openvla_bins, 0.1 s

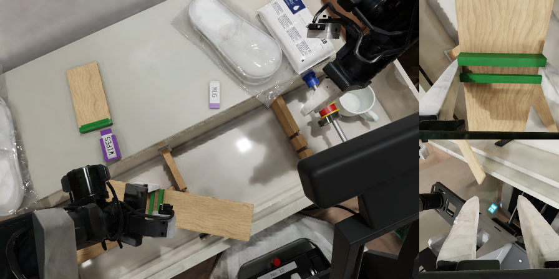R 180 -57 567, -52 60 61, 66 -17 73, 39. L -120 143 711, 40 2 92, -12 99 3, 76. Camera 762, 0 -19 -98

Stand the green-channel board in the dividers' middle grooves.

123 133 129 124 128 128 103 136 122 122 131 133 135 92
